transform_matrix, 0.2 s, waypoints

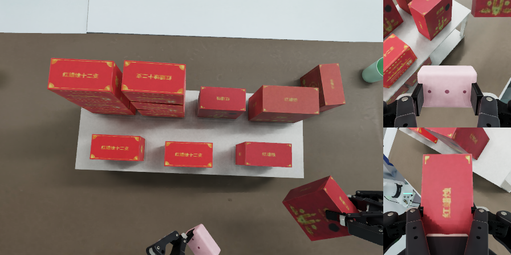R 374 -319 321, 6 72 -69, 46 -63 -62, 53. L 310 -19 376, 37 -49 -79, -80 -60 0, 54. Camera 473 13 876, 14 -3 -99, 1 -100 3
right matrix: 0.887 0.457 0.064 0.374 0.275 -0.635 0.722 -0.319 0.371 -0.623 -0.689 0.321; gripper: 0.053
left matrix: 0.477 -0.797 0.372 0.310 -0.629 -0.605 -0.489 -0.019 0.614 -0.001 -0.789 0.376; gripper: 0.054

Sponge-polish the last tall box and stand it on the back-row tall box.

right matrix: 0.911 0.411 0.028 0.378 0.231 -0.567 0.791 -0.238 0.341 -0.714 -0.611 0.351; gripper: 0.013
left matrix: 0.477 -0.797 0.370 0.317 -0.630 -0.604 -0.489 -0.020 0.613 0.000 -0.790 0.370; gripper: 0.014
